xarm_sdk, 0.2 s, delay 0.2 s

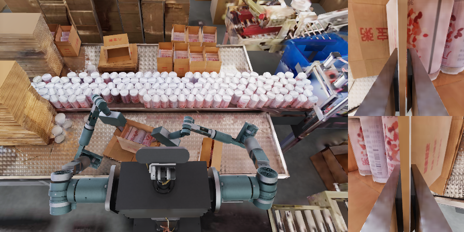R 354 67 205, 21 61 -77, -27 -72 -64, 3. L 433 282 213, -11 -27 -96, -33 -90 29, 3. Camera -179 -14 1314, 54 -3 -84, -2 -100 2
right.set_servo_cartesian([353.6, 67.0, 205.3, -140.0, 0.9, -19.9])
right.set_gripper_position(30)
left.set_servo_cartesian([433.3, 281.9, 212.9, 163.0, 0.7, -20.5])
left.set_gripper_position(30)

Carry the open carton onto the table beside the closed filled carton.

right.set_servo_cartesian([362.6, 43.1, 206.2, -139.9, 0.8, -19.2])
right.set_gripper_position(0)
left.set_servo_cartesian([438.5, 259.4, 213.3, 162.9, 0.7, -19.9])
left.set_gripper_position(0)
